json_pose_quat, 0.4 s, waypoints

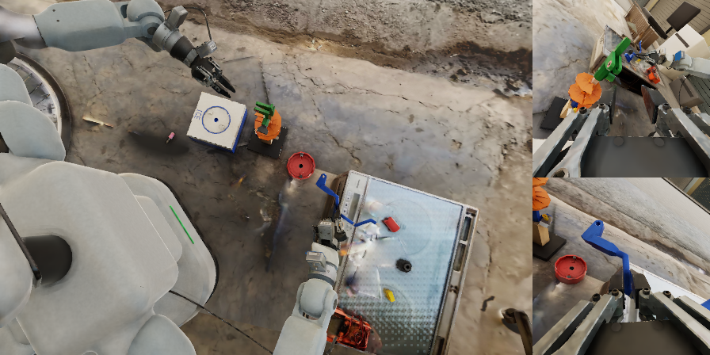R 506 -244 320, 72 49 -49, 69 -55 47, 10. L 421 217 425, 28 -91 -31, -64 -42 65, 35. Camera 319 -126 1253, 6 9 -99, 83 -56 0
{"right": {"position": [0.506, -0.244, 0.320], "rotation": [0.009, -0.721, -0.474, -0.504], "gripper": 0.010}, "left": {"position": [0.421, 0.217, 0.425], "rotation": [0.498, 0.782, -0.209, 0.311], "gripper": 0.035}}

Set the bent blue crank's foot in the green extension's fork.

{"right": {"position": [0.465, -0.161, 0.386], "rotation": [-0.078, -0.539, -0.602, -0.584], "gripper": 0.000}, "left": {"position": [0.431, 0.223, 0.431], "rotation": [0.502, 0.780, -0.207, 0.311], "gripper": 0.034}}
